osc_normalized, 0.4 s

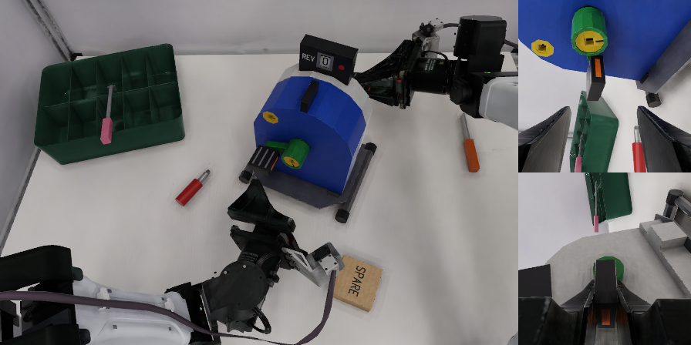R 487 -123 174, 39 89 -26, -10 -24 -97, 16. L 268 37 144, 93 -35 -10, -20 -27 -94, 60. Camera -3 6 703, 50 7 -86, 4 -100 -5

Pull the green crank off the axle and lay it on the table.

[0.000, 0.000, 0.000, 0.000, 0.000, 0.000, 0.91, 0.085, -0.065, -0.004, -0.002, -0.007, -0.006, -0.41]
